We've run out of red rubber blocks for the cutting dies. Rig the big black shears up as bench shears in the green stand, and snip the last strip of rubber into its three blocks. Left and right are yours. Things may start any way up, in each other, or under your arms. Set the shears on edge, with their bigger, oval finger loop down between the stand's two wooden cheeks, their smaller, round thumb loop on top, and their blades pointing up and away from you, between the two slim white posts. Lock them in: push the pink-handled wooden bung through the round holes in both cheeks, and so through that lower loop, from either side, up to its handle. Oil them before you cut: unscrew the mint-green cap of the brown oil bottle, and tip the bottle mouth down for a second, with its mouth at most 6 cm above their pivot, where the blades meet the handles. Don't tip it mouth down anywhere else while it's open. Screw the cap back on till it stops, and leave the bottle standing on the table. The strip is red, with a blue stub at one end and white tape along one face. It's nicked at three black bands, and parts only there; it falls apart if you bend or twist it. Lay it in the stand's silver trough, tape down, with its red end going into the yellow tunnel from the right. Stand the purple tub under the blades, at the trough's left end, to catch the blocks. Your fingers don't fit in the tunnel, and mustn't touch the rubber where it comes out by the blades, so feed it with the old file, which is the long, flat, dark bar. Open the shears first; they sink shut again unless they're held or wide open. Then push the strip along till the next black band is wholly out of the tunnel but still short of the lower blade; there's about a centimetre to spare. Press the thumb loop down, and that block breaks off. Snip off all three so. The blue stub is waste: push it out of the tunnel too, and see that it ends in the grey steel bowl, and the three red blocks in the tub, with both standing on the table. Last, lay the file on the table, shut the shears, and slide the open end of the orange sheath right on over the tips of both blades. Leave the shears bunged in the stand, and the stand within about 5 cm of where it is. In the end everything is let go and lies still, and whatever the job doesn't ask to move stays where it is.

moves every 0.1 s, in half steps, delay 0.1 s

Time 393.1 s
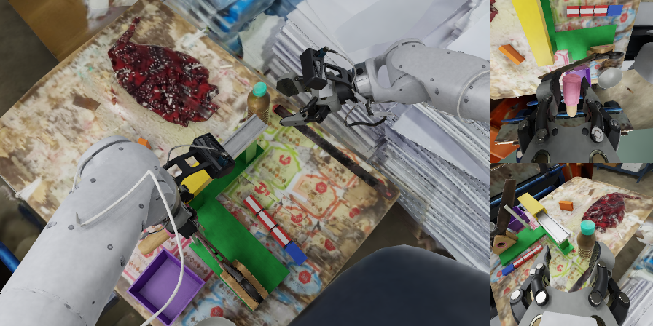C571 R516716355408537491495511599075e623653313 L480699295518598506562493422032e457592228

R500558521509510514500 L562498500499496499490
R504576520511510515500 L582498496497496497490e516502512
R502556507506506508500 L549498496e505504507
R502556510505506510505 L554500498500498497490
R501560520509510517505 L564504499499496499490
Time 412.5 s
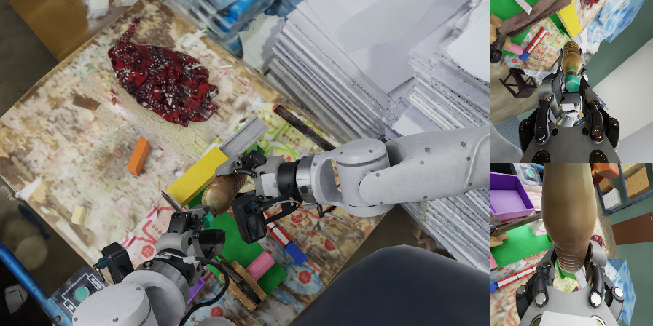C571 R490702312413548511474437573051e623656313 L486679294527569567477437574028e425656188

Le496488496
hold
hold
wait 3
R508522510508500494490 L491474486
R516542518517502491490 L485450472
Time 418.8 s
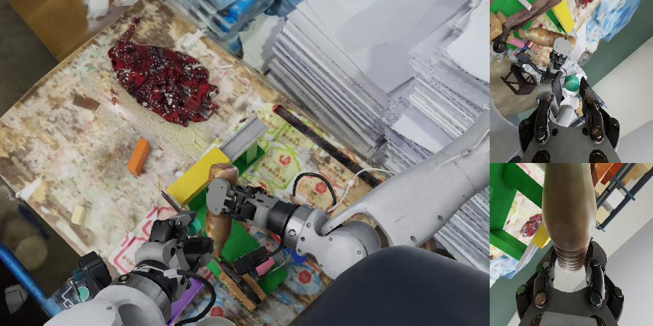C571 R488704311417528548451421462051e605661320 L483665289527569567477437574028e421644183

R520528510465520503490
R519530506465518503490
R519530506465518503490
R520530502465518503490
R520528502466518504490
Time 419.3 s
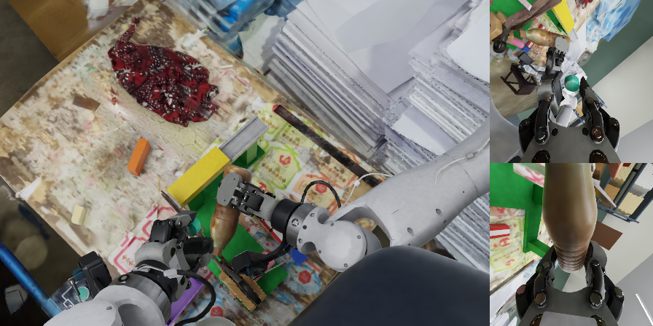C571 R493713313425543550449414498051e607663318 L483665289527569567477437574028e421644183

R520530496465518503490
R518530492465518503490
R510518492465514506490
R505506494466510507490
R494480503467506513490
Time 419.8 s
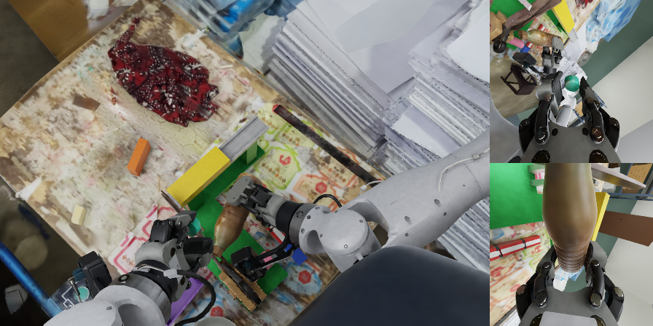C571 R497720311430557544454418533052e610663317 L483665289527569567477437574028e421644183

R486460506467500518490
R481448512468498523490
R482448514468498523490
R484448515468498523490
R484448518470498521490
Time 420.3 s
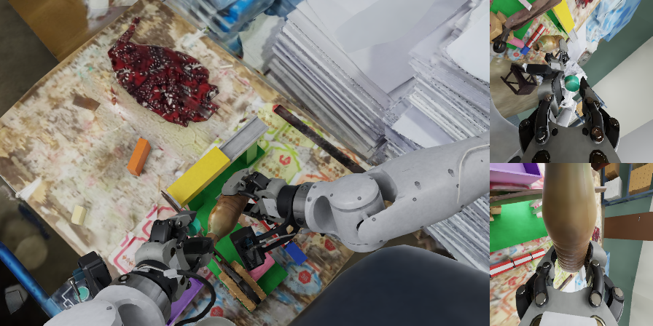C571 R494713310422557526464425556052e617657316 L483665289527569567477437574028e421644183

R484450518470500521490
R482450516468498520490
R489470515484500512490 L504520504
R496484513 L507536507
R500494503 L512544505
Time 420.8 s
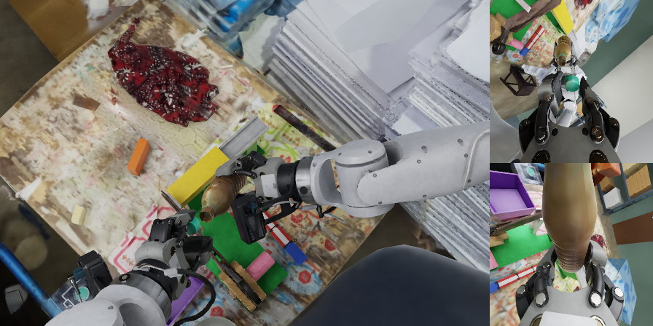C571 R490703312413549511474437574052e622653315 L483667289526569568477436574028e421645184

R499496501 L510536504
R499496501 L507526504
R500496500 L506520505
R500496500 L505516507
L507516507
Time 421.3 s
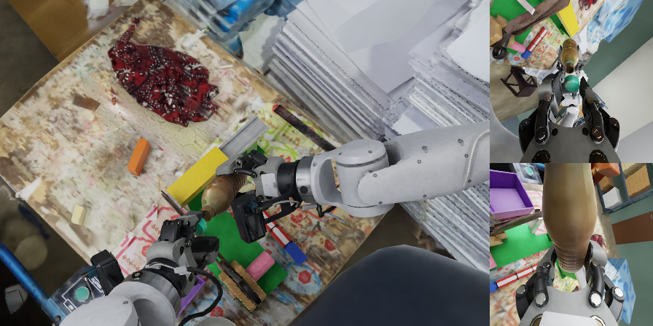C571 R490703313413548512475437573052e622653315 L484674291527569567477437574028e422648184

L506514508
L505514507
L505514507
L504510504
L503504503
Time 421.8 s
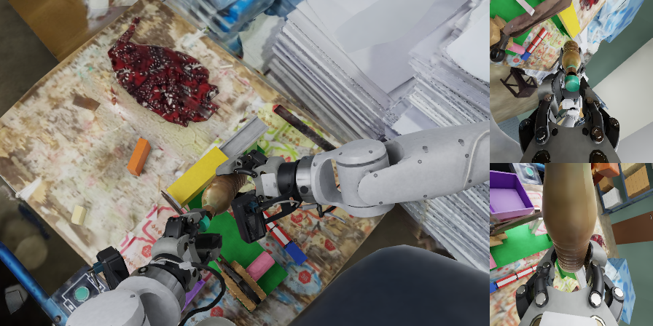C571 R490702313413548512475437573052e622653315 L485677292527569567477437574028e423650186

hold
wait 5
L503504503
L505508507
L503510508
L503510508
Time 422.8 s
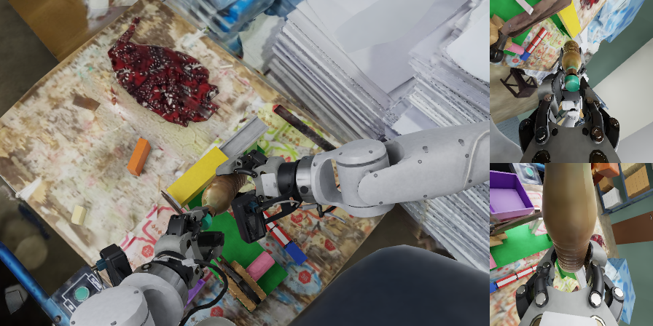C571 R490702313413548512475437573052e622653315 L486678293527569567477437574028e423651187

L503510508
L503508506
L503508506
L505510507
L503508506
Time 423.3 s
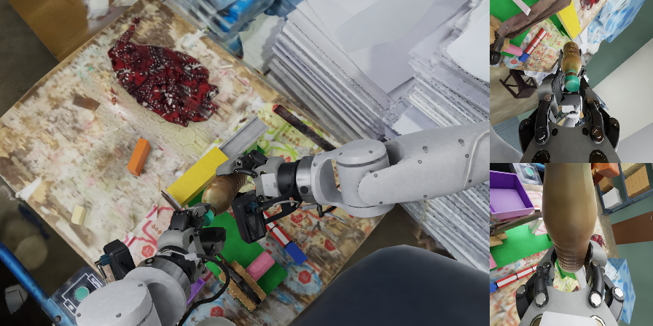C571 R490702312413548512475437573052e622653315 L487680295527569567477437574028e424652189

L503508506
L505510507
L503508506
L503504503
hold
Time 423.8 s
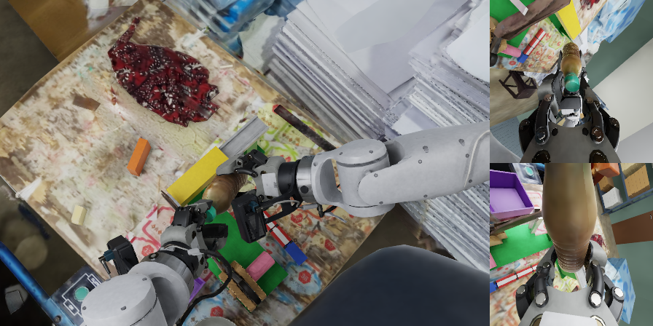C571 R490703313413548512475437573052e622653314 L487682297527569567477437574028e424653190

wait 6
L501504499506512511490
L503504500509522522490
L501504499510526525490
L501504499508528527490
L503504500508528527490
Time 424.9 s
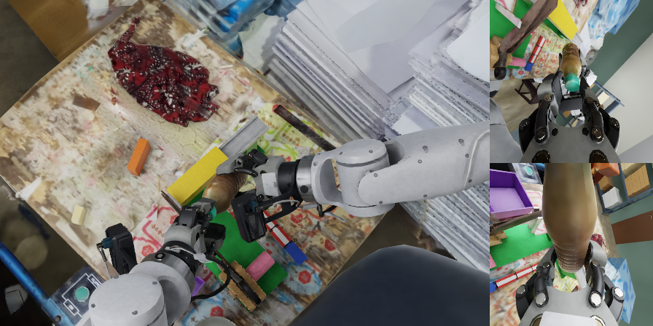C571 R490703313413548512475437573052e622653315 L487682297526568568495431572028e424652190

L503504500511528526490e489462503
L501502499518548546490e486442503
L500502497524568565490
L499502499526570570490
L499502499526570570490e492408509
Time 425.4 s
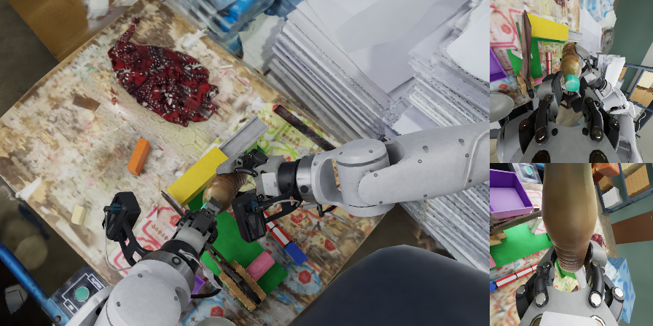C571 R490703313413548512475437573052e622653314 L489682297528568568553431548028e422641191

L497502497519556556490e498418509
R498498496 L497500497515540540490
L499502499510528528490
L499502499508524524490
L499502499508522521490
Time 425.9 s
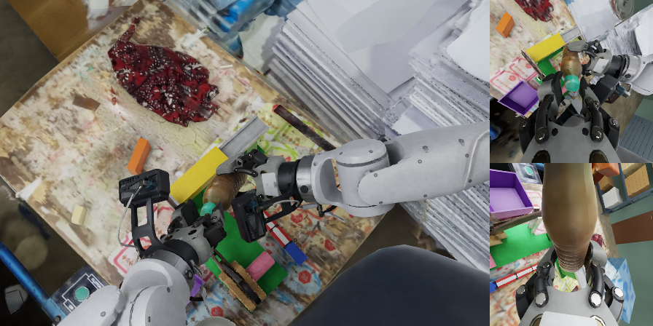C571 R490703313413548512475437573052e622653314 L489682297528569567588454511028e421627193

L499502499508520521490
L500502500508520521490
L500500500500500500490
L500500500500500500490
hold
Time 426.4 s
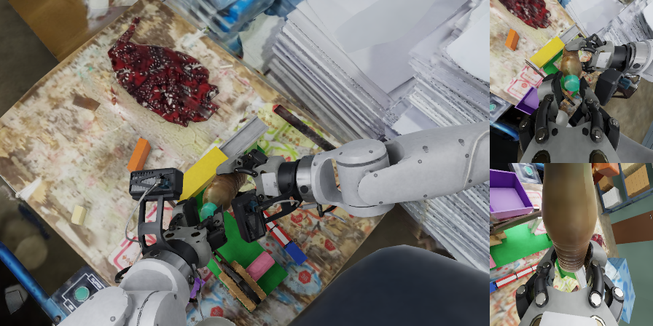C571 R490703313413548512475437573052e622653315 L490683296528569567594466496028e421623193

L499498499
hold
hold
hold
L500500500500500500520
L500500500500500500520
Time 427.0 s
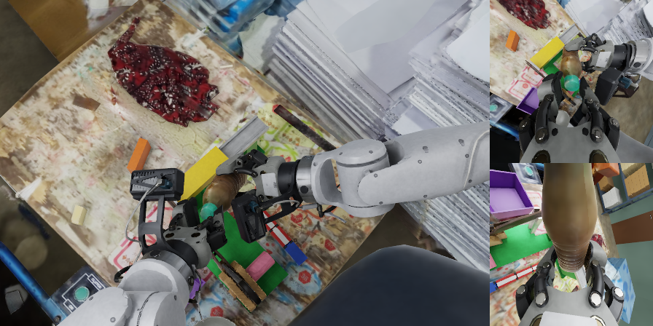C571 R490703313413548512475437573052e622653315 L490683296528569567594467495029e421623193

L500500500500500500517
R505506513
R503506511
R503504508
R503502506
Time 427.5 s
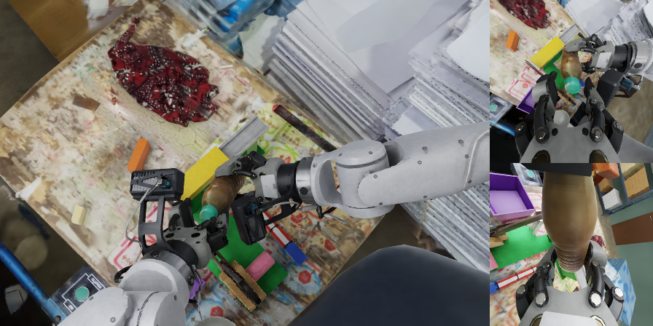C571 R490702312413548511475437573052e622653315 L490683296528569567594467495046e421622192

R502500504 L492478479
L483458460
L484462467
R506500529493504505490 L485486475497496500500
R514498559486510512490 L485504472493492499500
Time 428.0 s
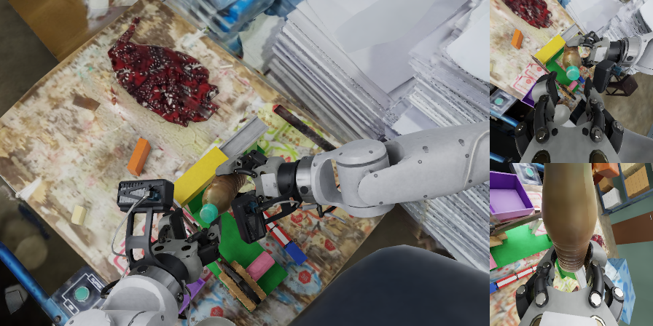C571 R490702313413548511475438574052e622653314 L487677290528570566594467495046e421620186

R521498581486514515490 L480506471491490498500
R516502553492510509490 L488506481493494499500
R514502553492510506490 L485520484490490499500
R514498559486512512490 L479538478484486496500
R520498578485516513490 L476548476483484495500e497522494
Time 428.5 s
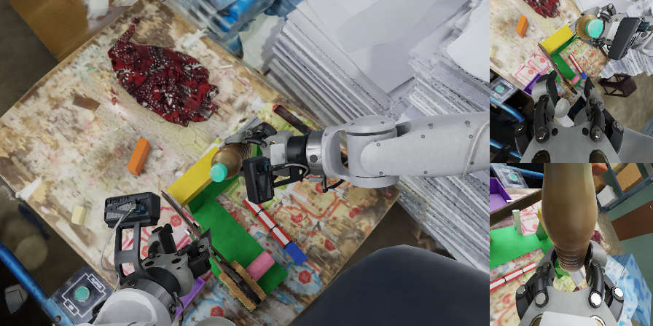C571 R493701327409540514488444582052e625651313 L483680285523574563594466506046e420620182

R515502552490510508490 L482534484487490496500e497518497
R514500550493510507490 L484532485487490496500
R514498559488510513490 L478538483486484498500
R520498576485514513490 L475550477481482497500
R515502552490510508490 L484534485487488496500
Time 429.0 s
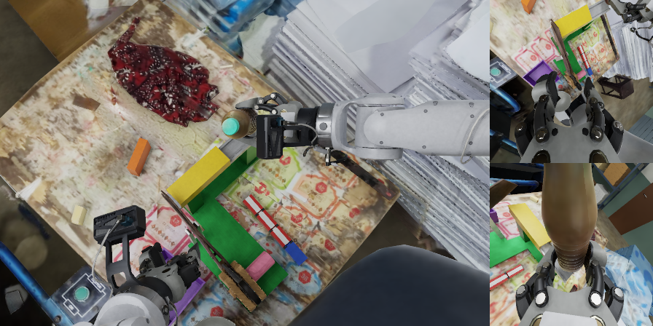C571 R496700340407533518500452588052e627650312 L478689281519580556592465519046e420623181

R512500549492510509490 L484534485487488496495
R514500559488510513490 L479542481484486496495
R517500573485514513490 L476552476481484497500
R511502548490508508490 L485534484487488499500
R508508545490508508490 L484538482486488498500
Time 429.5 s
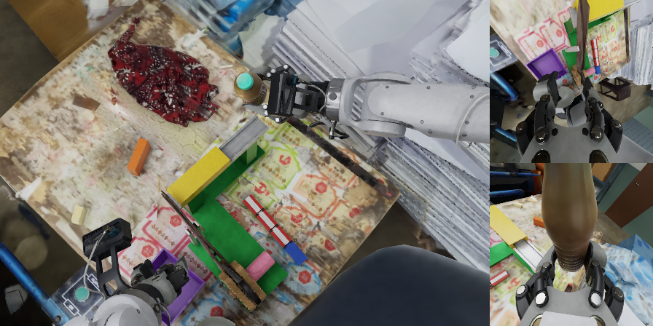C571 R501700358407525525515463592052e626651312 L472700276514587547587467536042e420626181

R507514558486512512490 L476550478481484497500e500500511
R508516559486514512490e485530502 L475552477481482497500e500498511
R502530551486514512490e479538502 L473550476480482498495
R498544550484514512490 L470556473477480495495
R496544537488512508490 L476550476481484497500
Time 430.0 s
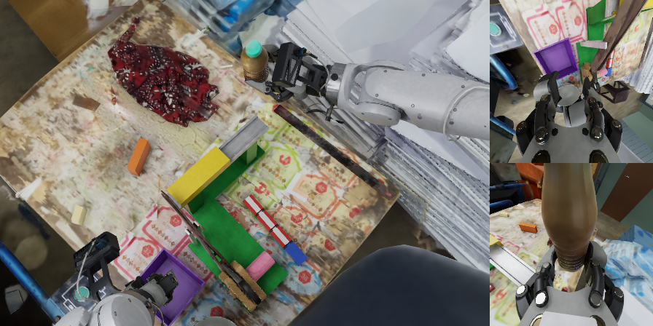C571 R502702370407520532527474593052e623656313 L467710272511593536581471551040e420627183

R490546529488512508490 L478548477481484497500
R484558523488512508490 L476552476480482495500e502500518
R484566521489512506490 L475552477481482497500e502496521
R482568514487510505490 L474546479482484499500
R481574509487510505490 L475546477483484498500
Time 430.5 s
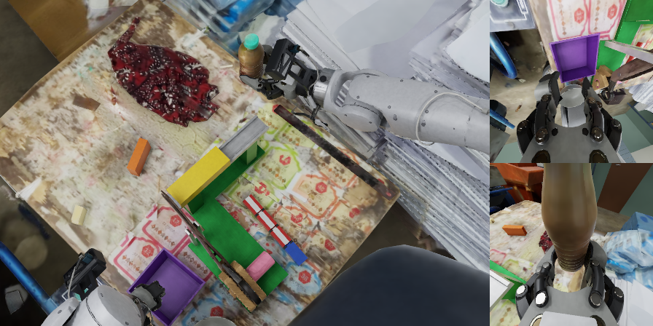C571 R500716379411517541539487591052e613665314 L460724266509597521570479568038e420629187

R479576508487510505490 L478548477481484497500
R483556501492506503490 L486536482486488498500e504492522
R487548499493504502490 L495516493496494499500e504476522
R489546500493506502490 L496502499
R490546499493506502490e472532486
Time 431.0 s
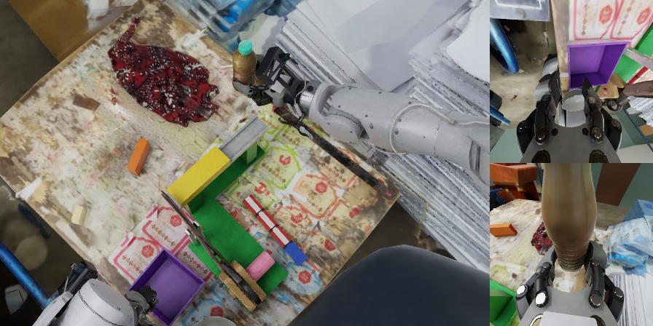C571 R497729383413517546546495589052e604673313 L456732262509599512562485577038e421628191

R490536496496504502490
R494528500 Le505472518
R496524499 Le507466522
R497520497 L494498497
R497514494
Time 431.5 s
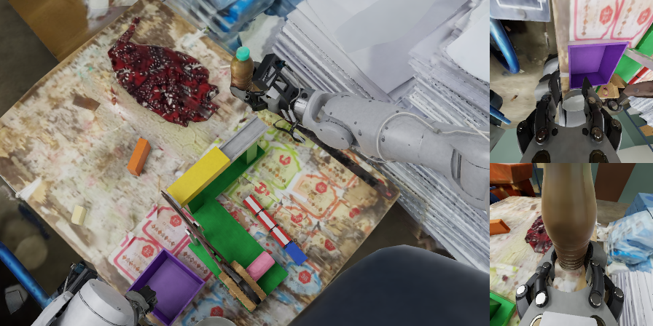C571 R496736383414518549549498587052e599678311 L456732262509599512563485576038e421624194

R498516493
R498518493 Le509468522
R498522493 Le511464526
R498518493 L493498499
R498512493
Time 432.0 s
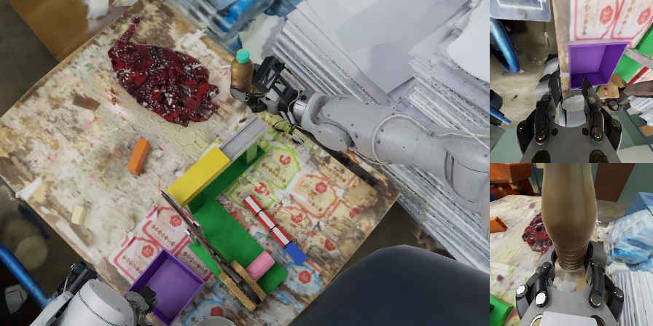C571 R495738384414517549549498587052e597680310 L456732262509599512563485576038e422621196

R498508493
R497506492
R497506492
R498504493
R498502496
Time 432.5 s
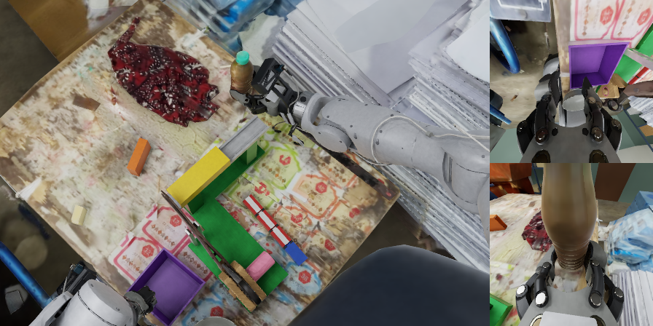C571 R495740383414518548549498587052e596680310 L456731262509599512563485577038e423620196

hold
hold
hold
R500500500499500501522 L501520501
R500500500499500501522 L503536503
R501502501499500499519 L504532498
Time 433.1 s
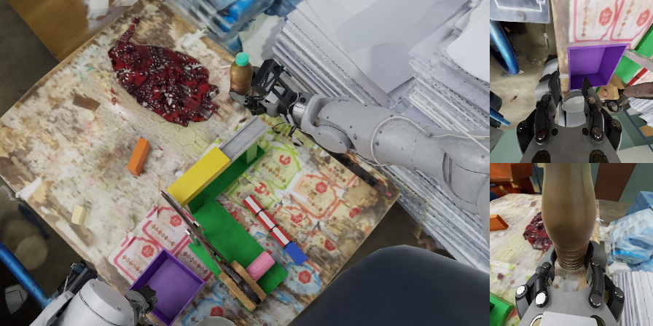C571 R495740383414518548548498587060e596680310 L456733263509599513562484576038e423621197

R501502501499500499505 L501526499e507504522
L501526501e508500524
L499524499
L500514500
L500514500
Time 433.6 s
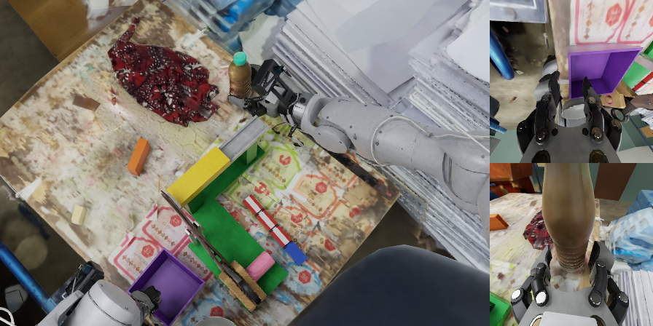C571 R495740383414518548548498588072e596680310 L457739263509599512563484576038e424623201

L501514501
L501516499
L501516499
L500518500e506502517
L500512500e506498517
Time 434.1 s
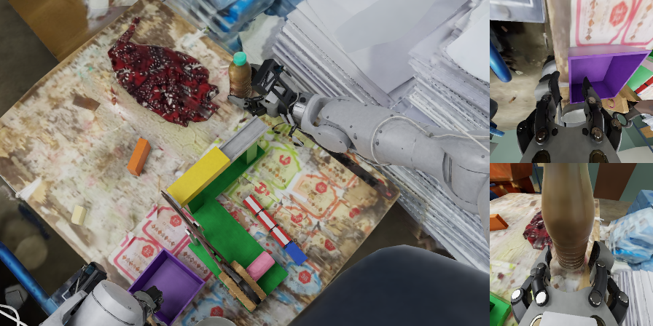C571 R495740383414518548548498588072e596680310 L457743263510599512562484577038e424625203

L499504499499500501462
L499500501499500501462
L499500501500500500475
L499500501500500500494
hold
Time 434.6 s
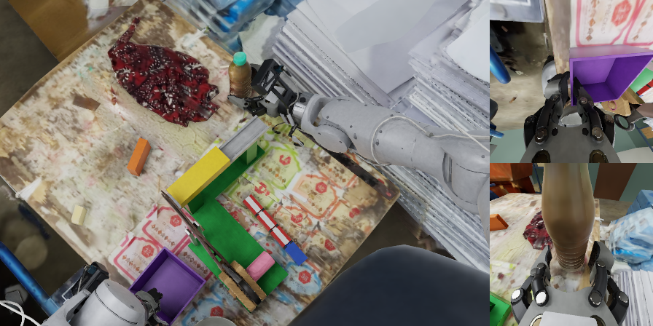C571 R495740383414518548548498588072e596680310 L457744263509599512563485576003e425624205

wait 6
R526494486 L497476503
R553490472 L496454504
R554496476 L496456510
R548496471496508499500 L487462526501504499497
R548492460492512500500 L476462544500508500497
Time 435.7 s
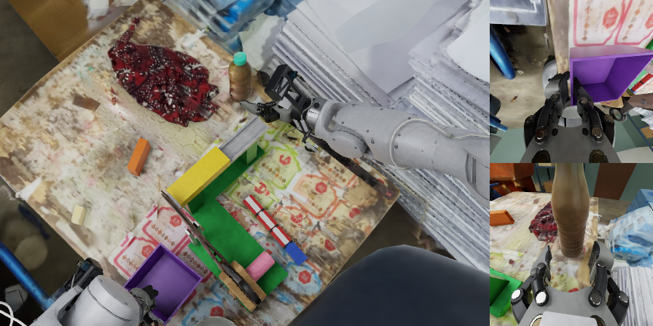C571 R503738378415519548549499587072e606677310 L456737264510599511563485576004e425620204

R542498460490508499500 L470464548503506503497
R539502460489512498500 L471468549501506501497
R538498456486518498500 L470468554500508500497
R536500446484518496500 L464466560501508501497
R540500444481520497494 L466472561501508501497
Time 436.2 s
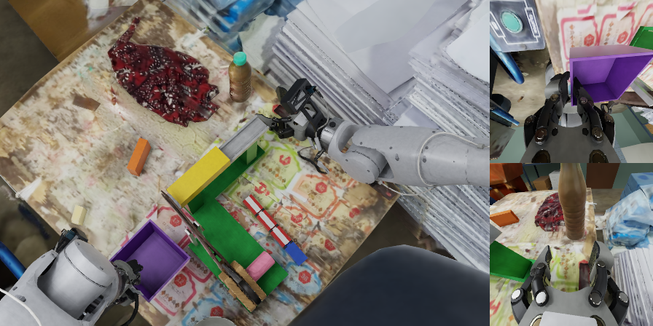C571 R512738368422525557560507580072e618672307 L450729275511599510568485572004e428615209

R543500439480522498494e546484477 L469480561501508501497
R534500448484516496500e536490479 L475488548501506501497
R532502445481516497500 L490520537
R533500441477518495500 L504548534500502500497
R520498451483512498500 L512544522e507544522
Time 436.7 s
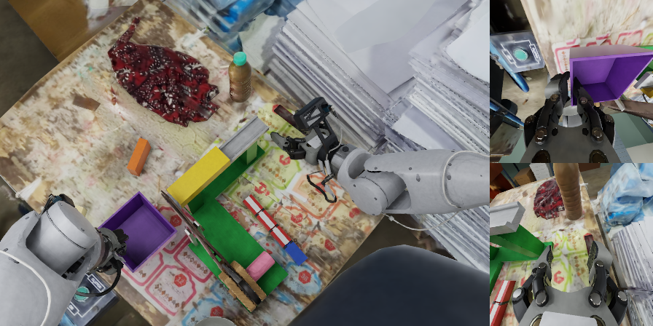C571 R521738355433538564573517566067e627668303 L444728288510599510571485569004e432616217

R513498453481510497495 L519544520e507548520
R517498445476514494495 L527554524
R509496457484508496500 L522542515
R502496456481504497500 L520526513
R503500446474506493500 L518518522
